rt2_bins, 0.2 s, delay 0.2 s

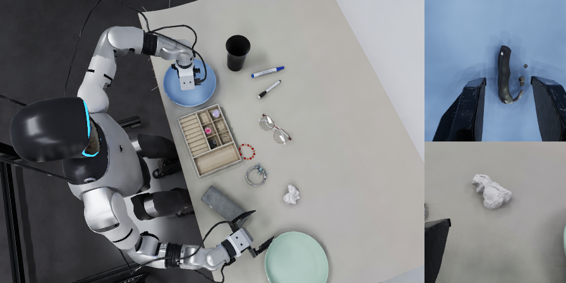R 373 -282 88, 94 29 -21, 32 -94 13, 83. L 276 273 24, -1 -1 -100, -99 12 0, 29. Camera 241 -213 913, 7 25 -97, 97 -26 0

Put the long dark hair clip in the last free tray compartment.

0 128 128 128 128 128 128 0 128 128 128 128 128 127 189
